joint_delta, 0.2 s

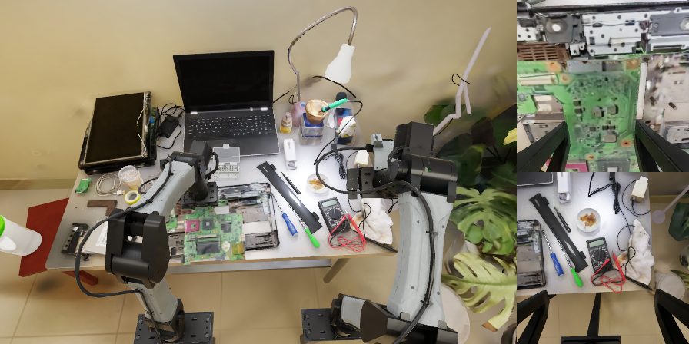R joints -14 76 98 -85 -6 -12, 266 -277 312, 46 -1 -89, -1 -100 0, 98. L joints -12 103 79 -63 0 -15, 335 161 98, 6 -2 -100, 6 -100 2, 60. Camera -84 4 904, 56 -2 -83, -3 -100 0

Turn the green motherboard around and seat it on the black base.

L462536524490504612480
